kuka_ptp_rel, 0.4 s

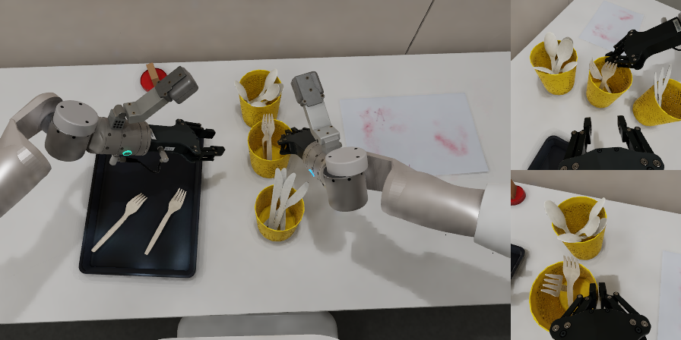R joints 85 39 -110 -104 112 9 -42, 530 -90 103, 66 23 -71, 32 -95 -2, 5. L joints -75 52 91 -87 -73 26 -31, 495 62 142, 22 -76 -61, -88 -42 21, 39. Camera 149 -10 852, 38 -1 -93, -3 -100 0

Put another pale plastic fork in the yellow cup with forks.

R: GRIP(0.0)
L: PTP_REL {A1 0.06, A2 2.11, A3 -3.64, A4 -9.20, A5 -9.36, A6 18.27, A7 19.64}
L: GRIP(39.7)
